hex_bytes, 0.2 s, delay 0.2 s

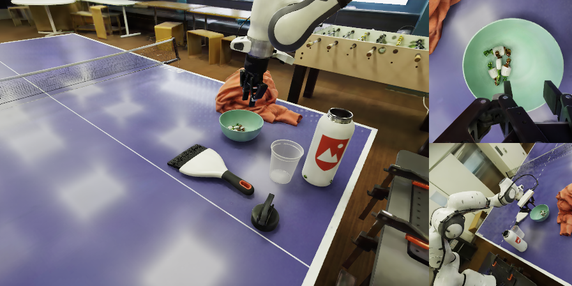R 131 351 756, -6 99 8, 41 10 -91, 42. Camera 506, 1 58 81, 100 -2 0

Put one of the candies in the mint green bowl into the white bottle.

80180081880080080D84F
